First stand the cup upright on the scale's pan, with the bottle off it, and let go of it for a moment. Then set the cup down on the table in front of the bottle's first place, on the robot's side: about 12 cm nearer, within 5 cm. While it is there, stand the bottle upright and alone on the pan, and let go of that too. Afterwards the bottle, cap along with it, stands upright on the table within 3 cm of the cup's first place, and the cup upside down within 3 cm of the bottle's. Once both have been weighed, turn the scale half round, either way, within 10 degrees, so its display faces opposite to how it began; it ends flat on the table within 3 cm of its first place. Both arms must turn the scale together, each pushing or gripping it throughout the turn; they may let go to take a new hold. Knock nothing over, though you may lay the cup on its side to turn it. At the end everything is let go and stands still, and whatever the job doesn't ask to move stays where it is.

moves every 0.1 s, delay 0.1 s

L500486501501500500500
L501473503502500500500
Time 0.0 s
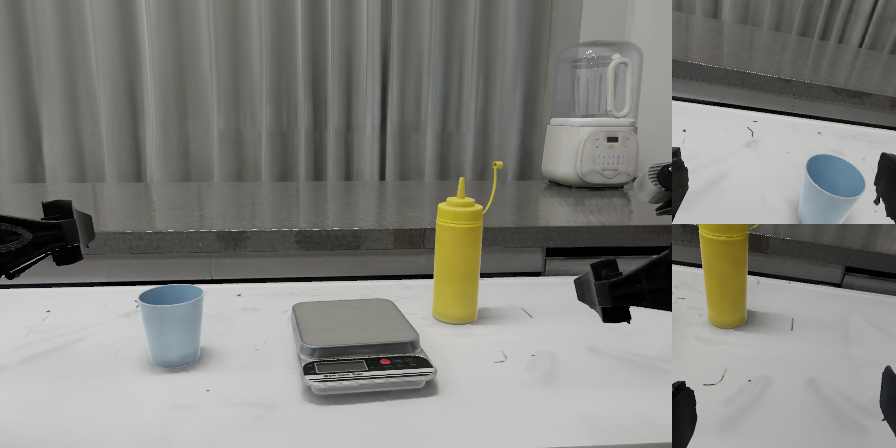C512 R574541377490533594598485515099 L434530372501512599599484500099

L503475505499501500500
L506476506497503501500
L510484509491505502500
L513489512486507504500
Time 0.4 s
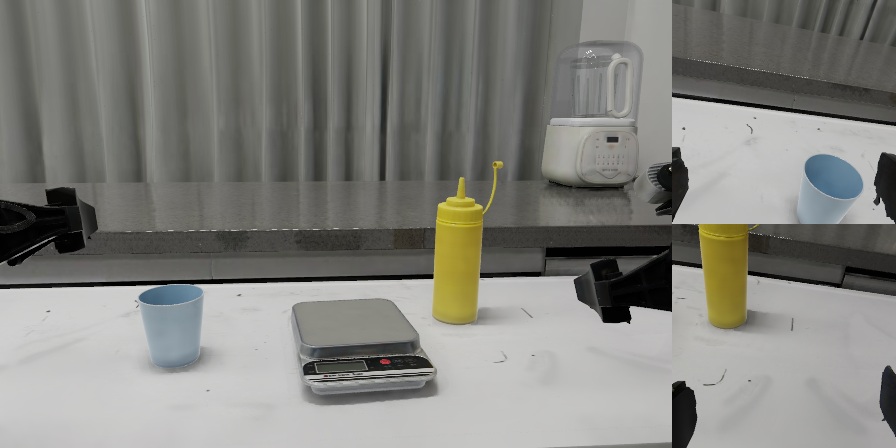C512 R574541377490533594598485515099 L434528373503517598599485500099

L516492515484508505500
L517493518483509505500
L517496519483509506500
L518498520483508506500
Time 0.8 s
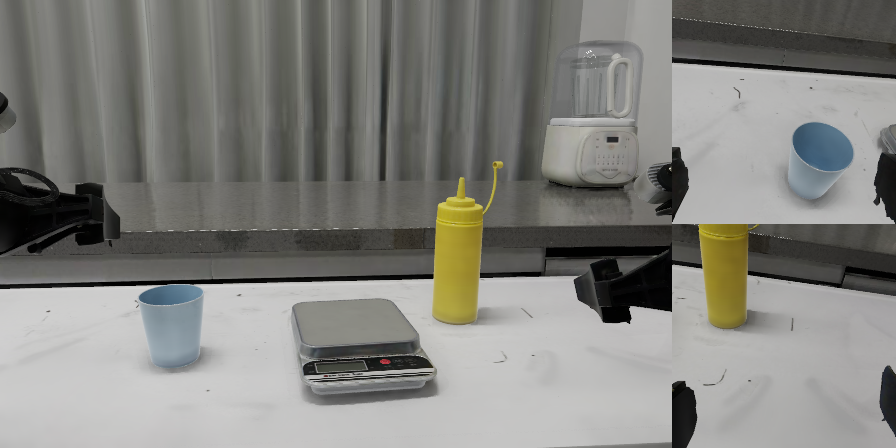C512 R574541377490533594598485515099 L439531377509539592599489495099

L518501521483508506500
L519502522483508506500
L519505522483508506500
L519507521484507506500
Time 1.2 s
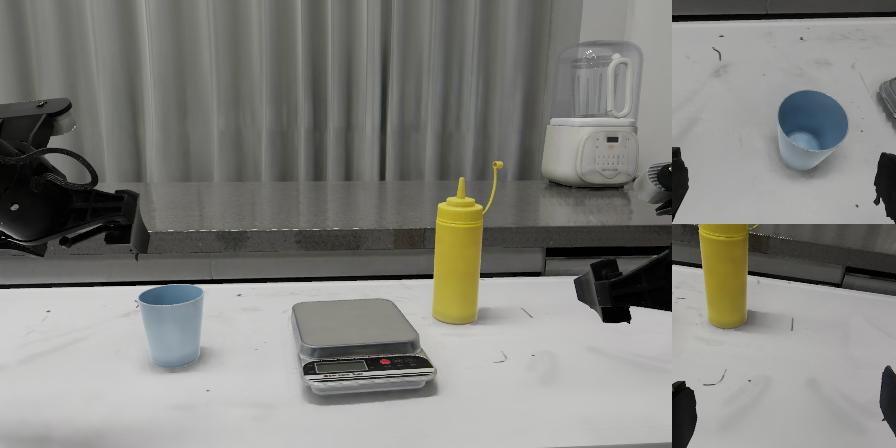C512 R574541377490533594598485515099 L444536382514560579599494487099

L515502516490505504500
L513501514492505504500
L511501512493504503500
L511499512493504503500
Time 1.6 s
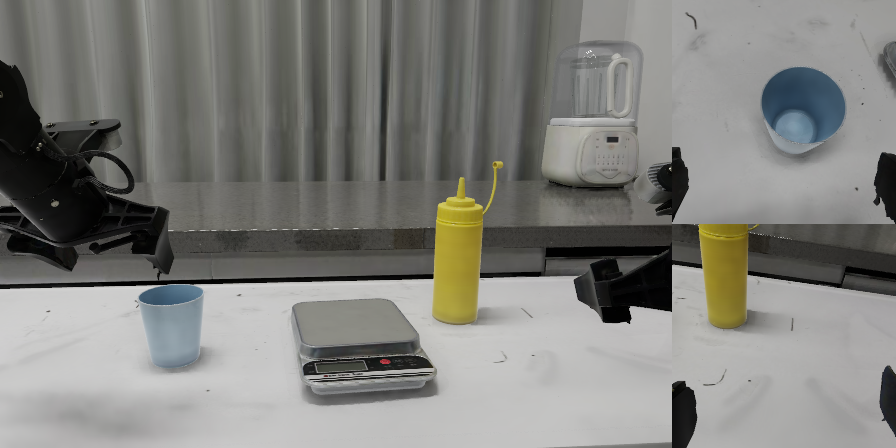C512 R574541377490533594598485515099 L447542386514573566598497482099

L510498511494503503500
L509496509496503502500
L507495508498502502500
L507495507498502501500
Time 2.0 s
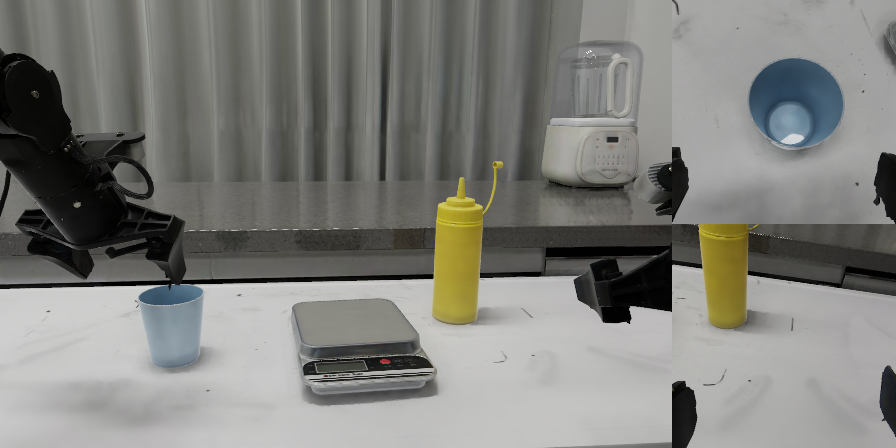C512 R574541377490533594598485515099 L449545388514579560598499479099

L507495507497502501500
L507495507497502501500
L507494506
L506491505
